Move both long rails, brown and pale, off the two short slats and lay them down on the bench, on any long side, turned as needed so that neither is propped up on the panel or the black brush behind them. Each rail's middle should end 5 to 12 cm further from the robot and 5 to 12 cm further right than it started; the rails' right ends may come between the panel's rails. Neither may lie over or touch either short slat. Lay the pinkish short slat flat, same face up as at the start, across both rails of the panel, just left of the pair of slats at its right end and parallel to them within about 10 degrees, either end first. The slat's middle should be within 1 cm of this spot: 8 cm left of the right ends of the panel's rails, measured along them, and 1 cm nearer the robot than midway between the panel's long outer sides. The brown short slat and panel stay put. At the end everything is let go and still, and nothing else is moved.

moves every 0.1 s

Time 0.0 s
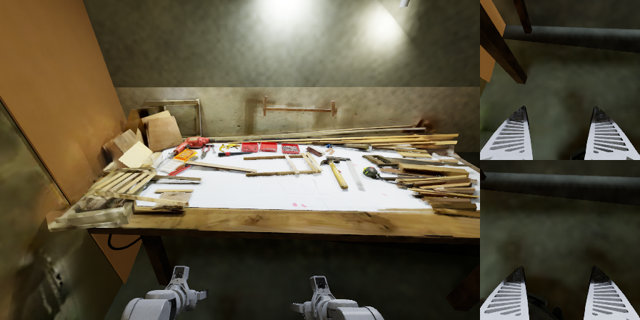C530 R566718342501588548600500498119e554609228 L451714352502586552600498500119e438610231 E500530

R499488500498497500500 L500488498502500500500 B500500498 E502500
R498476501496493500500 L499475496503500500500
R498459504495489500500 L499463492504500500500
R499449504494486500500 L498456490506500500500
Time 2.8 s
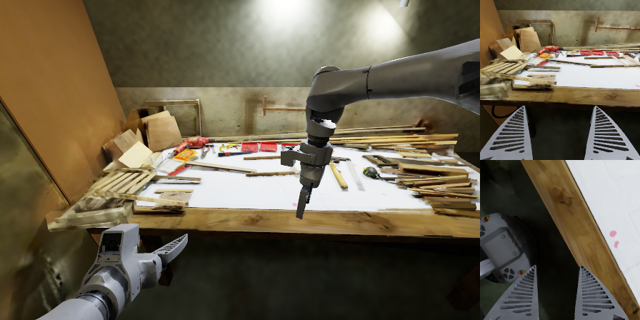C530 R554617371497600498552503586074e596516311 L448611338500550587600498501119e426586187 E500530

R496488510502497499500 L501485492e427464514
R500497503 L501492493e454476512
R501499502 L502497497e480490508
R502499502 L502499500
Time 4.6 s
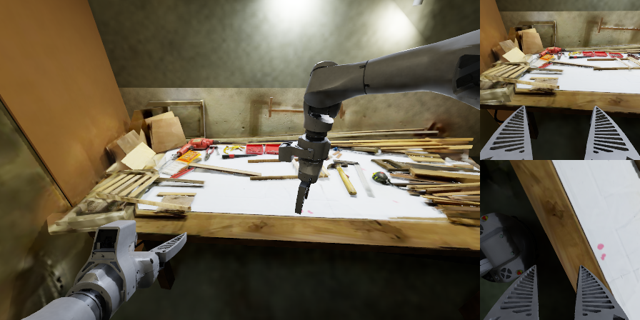C530 R553616375498600500551501586074e593514313 L447609339501551586600499499119e408578193 E500530

B522501507
B522502508
B522502508
B522502508
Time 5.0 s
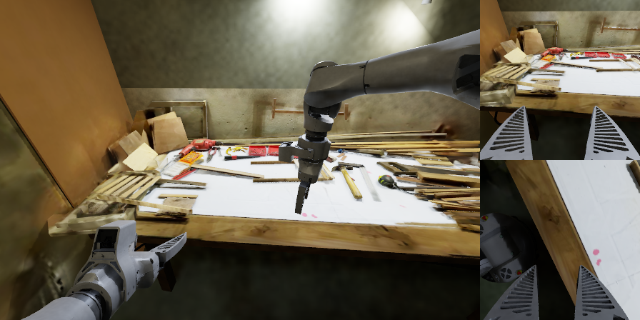C530 R552616377498600500547501588074e596514317 L448609336497551586600499504119e417578187 E500530

B522502508
B522502507
B522502507
B522502508
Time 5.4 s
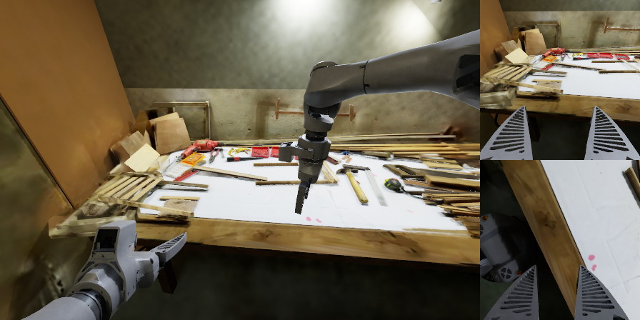C530 R549617377498600500550501587074e590515316 L443610340500551586600499500119e406579193 E500530

B522502508
B522502508
B522502508
B522502508
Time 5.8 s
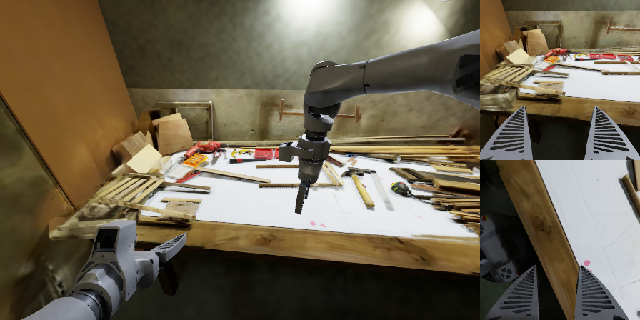C530 R552615375498600500550501587074e593514314 L447608338500551586600499501119e410578191 E500530

B522502507
B522502507
B522502508
B522502508
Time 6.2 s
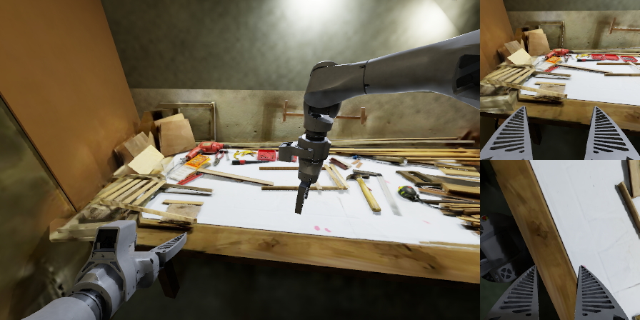C529 R555611377498600500550501587074e596510316 L449604341500551586600499500119e412574193 E500530

B522502508
B522502508
B522502507
B522502508
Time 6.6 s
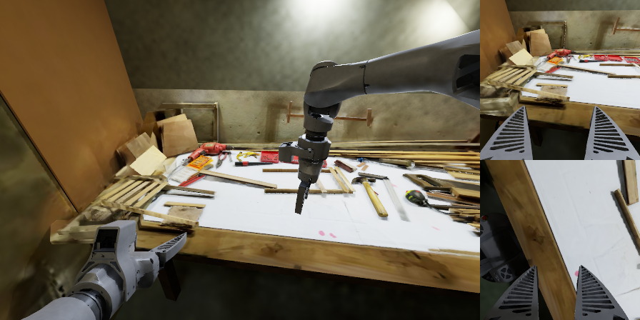C530 R551617376498600500549501587074e592516316 L446611338499551586600499501119e410580191 E500530

B523502508
B523501508
B523501508
B522501507
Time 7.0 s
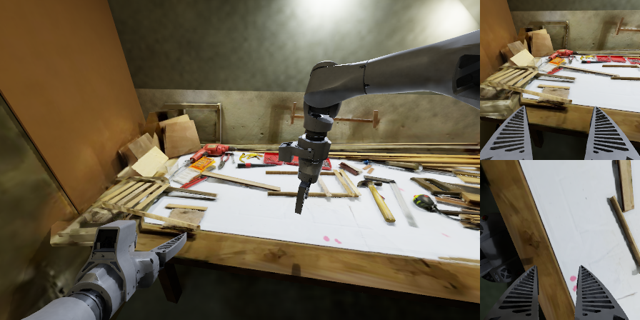C529 R550613375498600500549501587074e592511314 L445606337499551586600499502119e409575189 E500530

B522502507
B522502508
B522502508
B522502508
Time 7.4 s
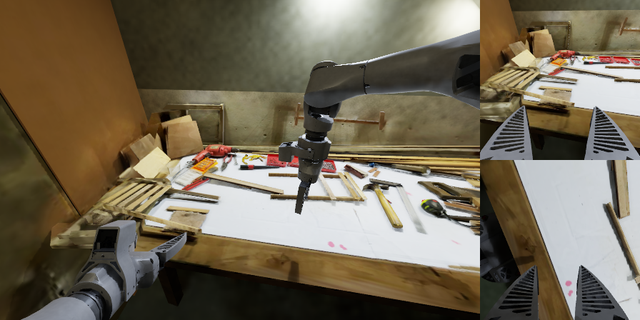C529 R555616378498600500551501586074e596515316 L449609342501551586600499500119e411579195 E500530

B522502508
B522502508
B523502507
B523502507
